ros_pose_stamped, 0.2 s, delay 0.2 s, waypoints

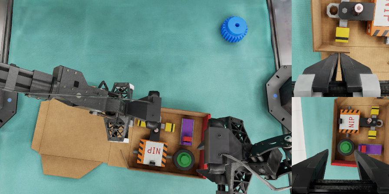R -172 -123 204, -6 53 -84, 99 -9 -13, 43. L -57 37 52, -4 -31 -95, -100 9 1, 0. Camera -160 13 786, 22 -2 -98, -1 -100 2
right_pose: {position: {x: -0.1715, y: -0.1229, z: 0.2044}, orientation: {x: -0.722, y: -0.633, z: -0.159, w: 0.229}}
right_gripper: {position: 0.0430}
left_pose: {position: {x: -0.0574, y: 0.0368, z: 0.0520}, orientation: {x: 0.665, y: -0.730, z: 0.104, w: 0.119}}
left_gripper: {position: 0.0000}

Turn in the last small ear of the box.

right_pose: {position: {x: -0.1734, y: -0.1171, z: 0.2037}, orientation: {x: -0.719, y: -0.634, z: -0.166, w: 0.229}}
right_gripper: {position: 0.0433}
left_pose: {position: {x: -0.0593, y: 0.0351, z: 0.0522}, orientation: {x: 0.665, y: -0.731, z: 0.101, w: 0.118}}
